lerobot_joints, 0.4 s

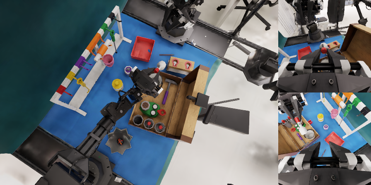R joints 41 -49 43 -42 80 70, 3 -254 281, 35 61 -71, 87 -49 1, 29. L joints -6 6 26 31 -20 -24, -52 -71 231, -15 -95 -26, -98 17 -9, 18. Camera -118 201 891, 12 -22 -97, -87 -49 0
{"right_j1.pos": 40.5, "right_j2.pos": -48.9, "right_j3.pos": 42.5, "right_j4.pos": -42.2, "right_j5.pos": 80.3, "right_j6.pos": 69.5, "right_grip.pos": 43, "left_j1.pos": -5.5, "left_j2.pos": 6.1, "left_j3.pos": 25.9, "left_j4.pos": 31.0, "left_j5.pos": -19.7, "left_j6.pos": -24.5, "left_grip.pos": 27}

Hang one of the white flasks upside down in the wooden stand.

{"right_j1.pos": 42.6, "right_j2.pos": -48.4, "right_j3.pos": 45.3, "right_j4.pos": -48.2, "right_j5.pos": 74.3, "right_j6.pos": 76.9, "right_grip.pos": 55, "left_j1.pos": -0.2, "left_j2.pos": 9.7, "left_j3.pos": 28.7, "left_j4.pos": 33.6, "left_j5.pos": -41.5, "left_j6.pos": -11.7, "left_grip.pos": 7}
